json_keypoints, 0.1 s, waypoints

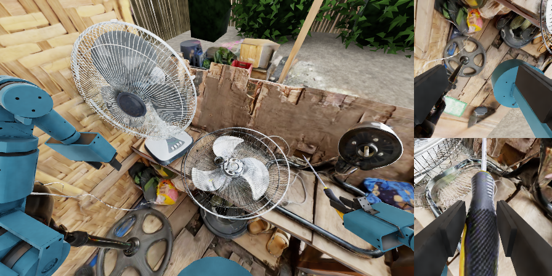R 475 -401 170, 66 26 -70, 37 -93 1, 31. L 468 415 310, 2 -1 -100, 2 -100 2, 72. Camera 270 4 727, 64 14 -76, 13 -99 -7
{"right": {"points": [394.8, -432.2, 253.6, 464.9, -377.1, 169.4, 484.2, -424.7, 169.9]}, "left": {"points": [465.6, 416.4, 429.6, 469.2, 368.7, 310.3, 467.0, 460.7, 308.9]}}

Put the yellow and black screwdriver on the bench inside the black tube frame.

{"right": {"points": [395.3, -433.7, 222.6, 467.7, -382.8, 139.1, 482.6, -419.8, 139.0]}, "left": {"points": [465.7, 416.5, 429.6, 469.2, 368.7, 310.3, 467.0, 460.7, 308.9]}}
